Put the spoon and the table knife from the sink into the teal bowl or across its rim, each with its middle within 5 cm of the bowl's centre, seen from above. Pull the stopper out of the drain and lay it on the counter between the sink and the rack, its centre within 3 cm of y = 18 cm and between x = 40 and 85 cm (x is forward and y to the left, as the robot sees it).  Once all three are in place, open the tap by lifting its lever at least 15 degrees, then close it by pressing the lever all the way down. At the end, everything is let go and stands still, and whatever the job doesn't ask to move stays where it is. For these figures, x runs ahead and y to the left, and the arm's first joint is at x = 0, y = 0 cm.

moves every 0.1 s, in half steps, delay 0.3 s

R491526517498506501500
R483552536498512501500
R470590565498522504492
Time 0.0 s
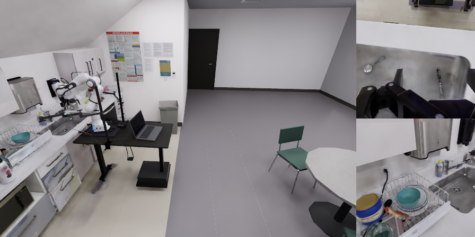C527 R136724772508599515501515401089e248632759

R462618587498530504492
R456638602498534504490
R452646607498534501500
R449646607498534501491
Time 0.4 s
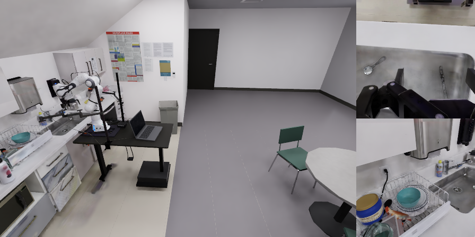C527 R132735779506599512491512401080e240631760

R447646606500534503500
R445646608500534503492
R442642610500534503500
R439642613501536502491
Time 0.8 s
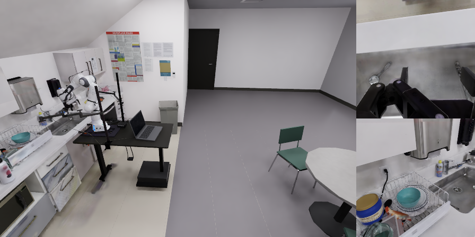C527 R127754792506599508476509403071e224630763

R436644612500536503495
R433646609497536502492
R432650608497536502500
R430650612497536502492
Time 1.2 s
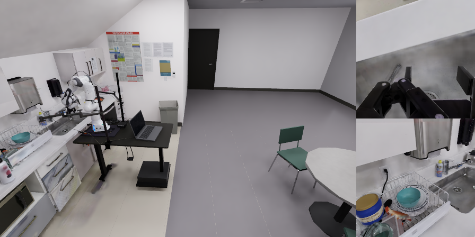C527 R122774807505600507460508409062e203634770

R430648614498536504495
R428644621497536505492
R426640625497536505500
R420632630495536507492
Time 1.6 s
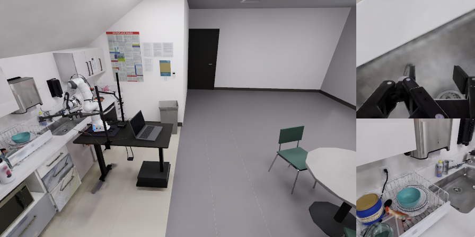C527 R115795821505600504444506417053e182645780

R416626633496534508495
R416626626496534508492
R420626617495532507500
R435618582495524504500
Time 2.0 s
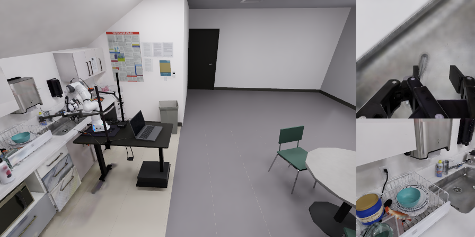C527 R108813840503600502430504428044e168662791

R450608553495514504500
R461574525497508502500
R470542511497506502500
R474514506497506502500
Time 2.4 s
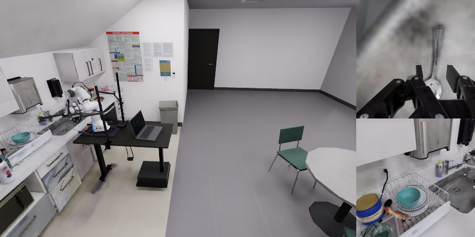C527 R101831854501600502422502437039e161679800

R478500505497504502500
R482496504497504502500
R488496502
R493500501
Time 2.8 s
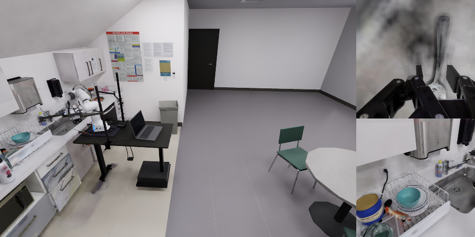C527 R099835855501600502422501438039e160686802

hold
hold
hold
hold
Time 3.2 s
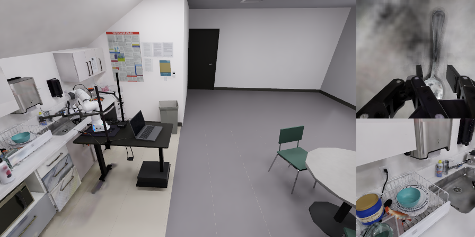C527 R097834855500600500421500439039e160686802

hold
hold
hold
hold
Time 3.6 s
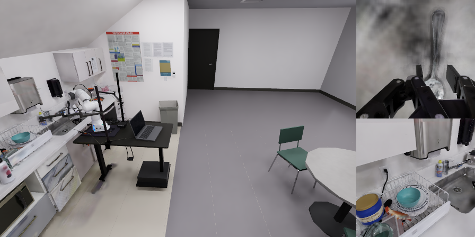C527 R097835855500600500421500439039e160687803

R497504500
R494508499
R494510499
R493514498500502500500
R492516499
R492514499
R492516499
R492518499500502500500
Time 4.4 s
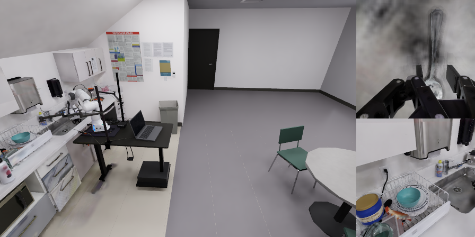C527 R096836855500600500420500439039e159688803

R494516499
R496518501
R497518500
R497516500
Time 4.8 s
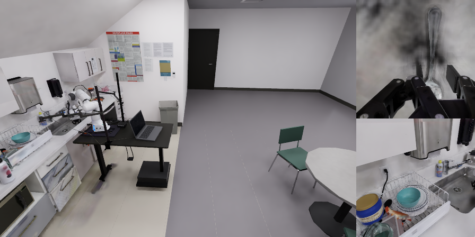C527 R096838855500600499420499440039e159690803

R496516501
R497514502
R497514502
R497516502
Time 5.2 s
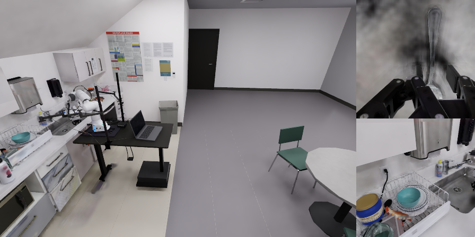C527 R096840854500600499420499440039e158691803

R500500500
hold
hold
hold
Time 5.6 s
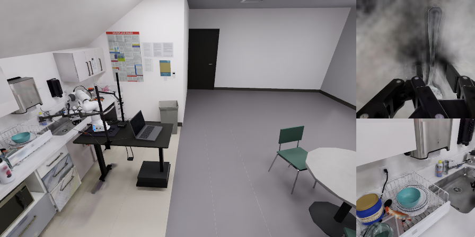C527 R095841855500600499420499440040e158692803

R500504500
R500508500
R500508500500500500460
R500508500500500500460
R502508499500500500464
R503502498500500500474
R503502498500500500484
R503502498500500500490
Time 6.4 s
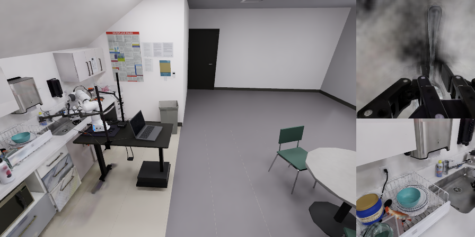C527 R095841855500600499420499440016e158692803

R503502498500500500490
R503502498500500500490
R503502498
R503502498
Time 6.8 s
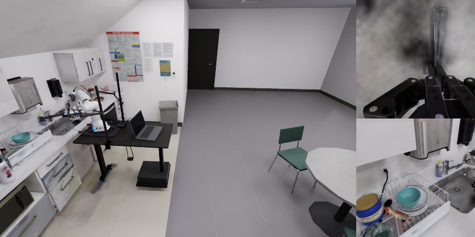C527 R095841855500600499420499440010e159691803

R503502498
R503502498
R503502498
R503502498
R503502498
R503502498
R503502498
R503502498
R503502498
R503502498
R502472496
R502440493
R499396473500492503490
R495356453499484506490
R492332422501472507490
R496326398500462510490
R502330384503456510490
R508338379504454512490
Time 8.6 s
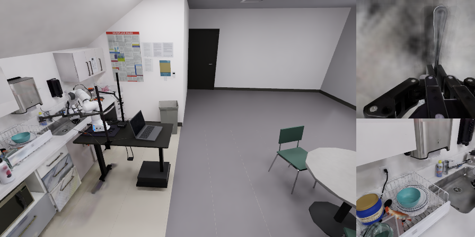C527 R092827848496600498423496436010e162679800

R514344382504452512490
R515346384506452513490
R514346389506452513490
R514346392507454515490
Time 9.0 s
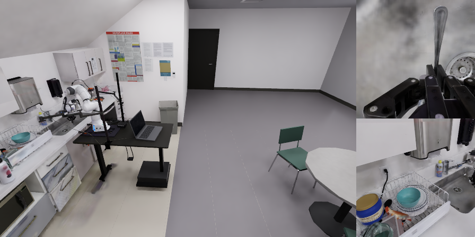C527 R089806830490599496438491422010e169661792

R511348392507454515490
R509350393507454515490
R509356389506454513490
R509360386504454515490
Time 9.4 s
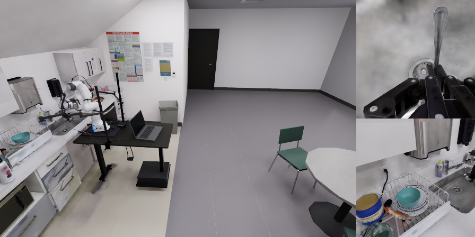C527 R088790814485599494454487412010e178649785

R509368380503454513490
R509374376503454513490
R508382371503456513490
R504386367503456513490
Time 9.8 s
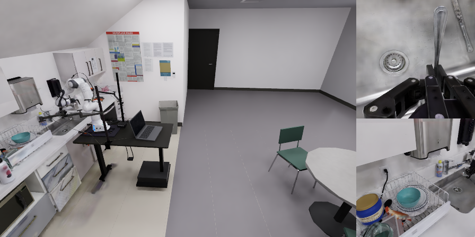C527 R086772795479597491475486404010e189639776

R502394361504456515490
R499400358504454515490
R498408356504454515490
R497414354504456515490
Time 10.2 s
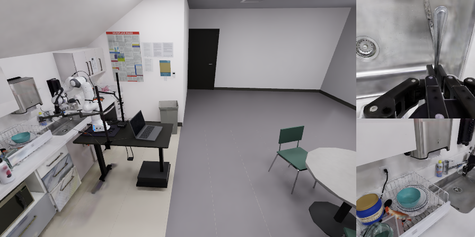C527 R084756771474595486499485401010e200633766

R494418354503456513490
R493420353503456513490
R486424350501454514490
R476424348501454514490
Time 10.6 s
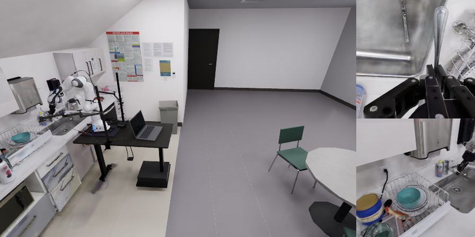C527 R083747751471594481518486403010e205632760

R462436346501452517490
R451448345501452517490
R432472347500450516491
R415494351501450517491
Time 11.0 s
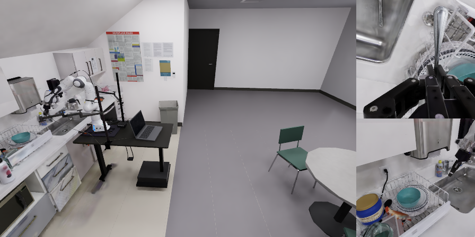C527 R082739727469592476539489408010e207631756

R394520360501450517491
R377540365499450518491
R371554376499454518491
R367562384498456517491
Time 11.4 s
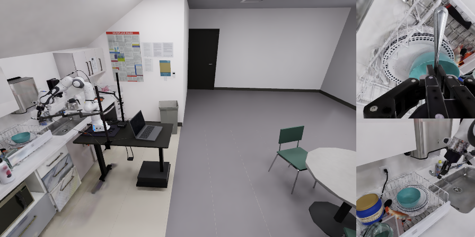C527 R075737702469590468562493422009e197635756

R379554405500464516491
R391544423500470513491
R416522455502480512491
R439504477503486510491
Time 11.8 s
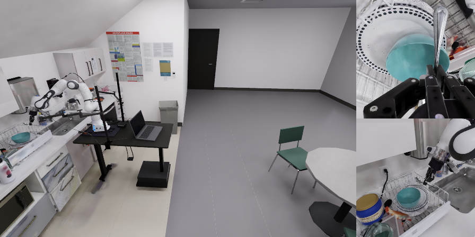C527 R063746687471588462575496434009e181642756

R455490492503490510491
R467482501505492509491
R473482501505494509491
R477484503505494506491
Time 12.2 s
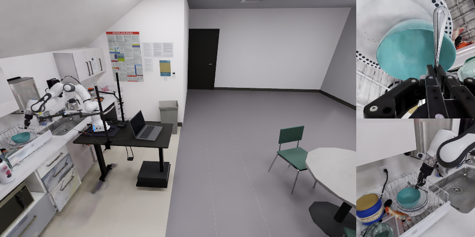C527 R056751681472587459579496439009e171650756

R481490502504496505491
R488496502
R496502501
hold
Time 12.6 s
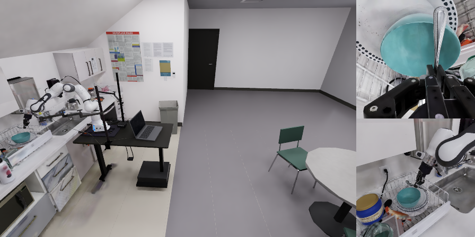C527 R053748681470586459580500440009e170650756

hold
hold
hold
hold
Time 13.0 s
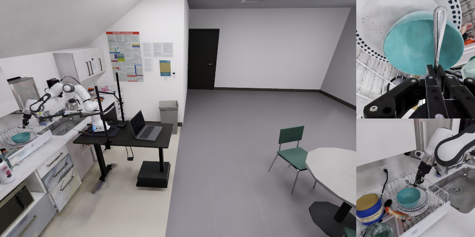C527 R053749681470587459581500441009e170651755

hold
R484506482
R467512462
R450522443
R438532429
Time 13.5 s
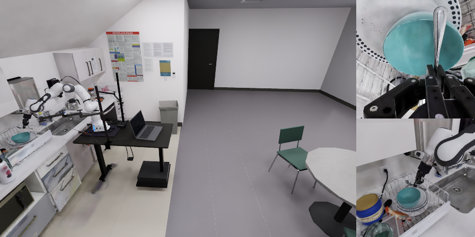C527 R052749680471587460581500441009e169653754

R437548430
R439558436
R450568453
R461574467497506500491
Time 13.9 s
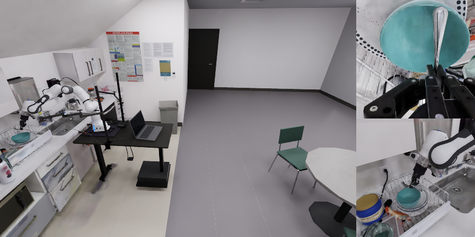C527 R047752673471587460582501443009e164658751

R472576481497506500491
R477574487498506501491
R480564491497506502491
R483554491495506504491
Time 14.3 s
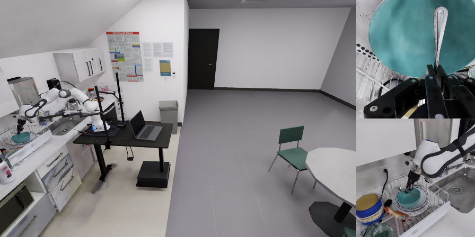C527 R043763667473588460582500443009e158667746

R484532492495506504491
R485514494495506504491
R485500494497506505491
R487492493497506505491
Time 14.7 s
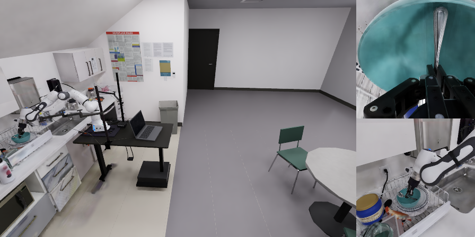C527 R042774667473588460582499443009e155673745

R488492494498506504517
R491494495498506504517
R493496498497504502516
R496500498498504501507
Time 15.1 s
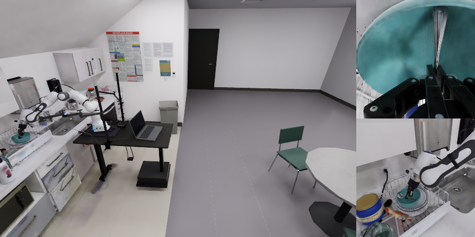C527 R041774666472587460582500442009e154674745

hold
hold
hold
hold
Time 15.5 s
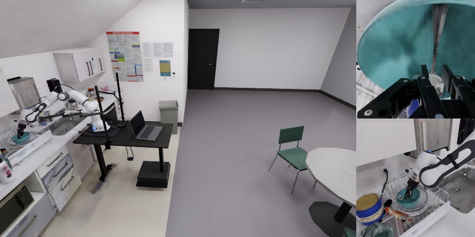C527 R040773666470587460581500441026e154674744

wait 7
R510472515
R521446529
R542410556
R566380580
R595374606
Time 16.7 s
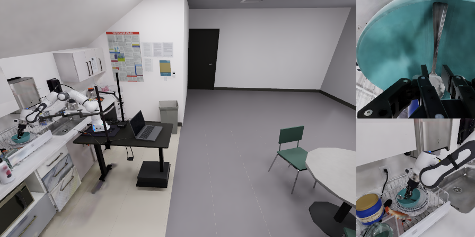C527 R040771667469586460580501440026e156670746

R617382624501496494500
R627414647504502489500
R631444662509506485500
R626472671512514480505
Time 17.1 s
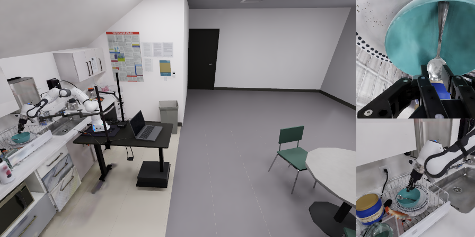C527 R043755677467585459579501438026e162660752

R620488670514516479505
R612500669513520477505
R605506667513522477500
R595530662513524477500
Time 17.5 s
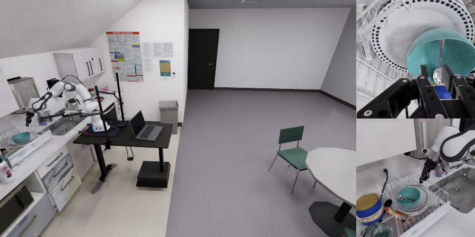C527 R055748705470589466572498431031e177646761

R586552656514528476500
R573588634513530474500
R558614615513530474500
R542638592511528476500
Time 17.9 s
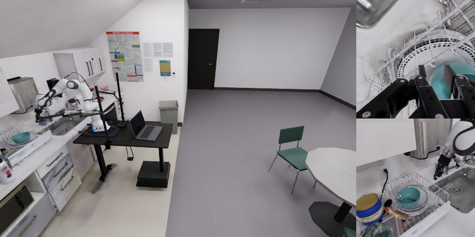C527 R063751727474593475563497423032e183641764

R526656571510528477500
R512668554509526480505
R503674546508526481505
R494674538509526483500
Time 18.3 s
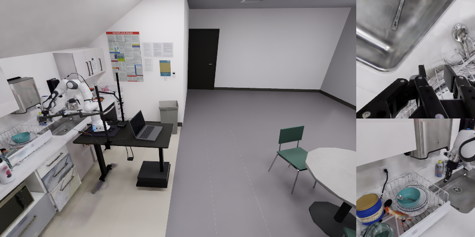C527 R070771746483598486548496412033e178645766

R489674534509528483500
R486676531509528483500
R486676527509528483500
R485674522509526485500
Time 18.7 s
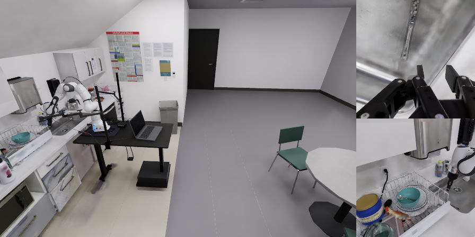C527 R072793752490599493536497407037e167654766

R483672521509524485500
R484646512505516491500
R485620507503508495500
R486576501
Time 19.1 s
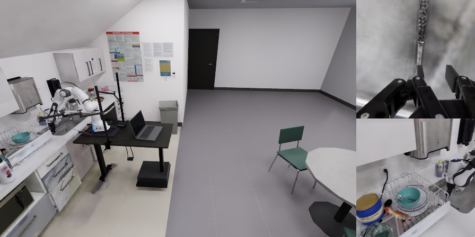C527 R072818757498600499523499403037e155669764

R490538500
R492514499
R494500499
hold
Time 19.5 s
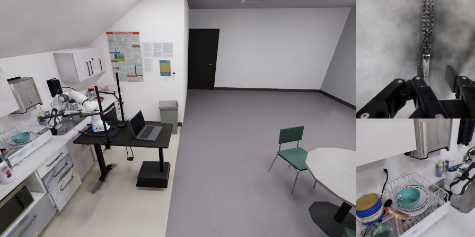C527 R071833758500600500520501402037e149681762

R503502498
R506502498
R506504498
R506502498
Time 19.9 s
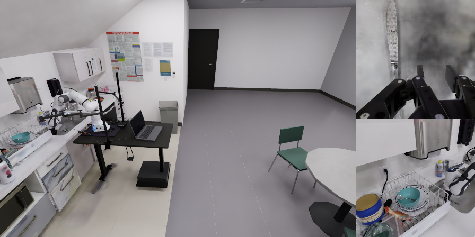C527 R069833758499600501520501402037e149683762

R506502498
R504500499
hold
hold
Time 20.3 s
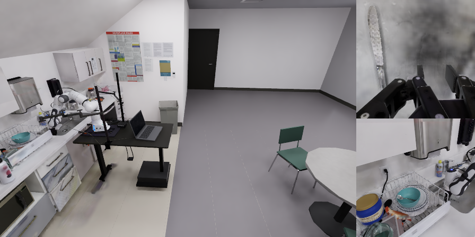C527 R070833758500600501520501402037e149683762

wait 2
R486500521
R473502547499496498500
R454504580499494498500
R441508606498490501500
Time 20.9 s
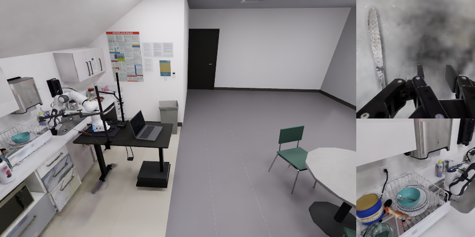C527 R070833758500600501520501402037e149683763

R442512600497490502505
R449516584496490501505
R465516546496490501500
R477514516496492501500
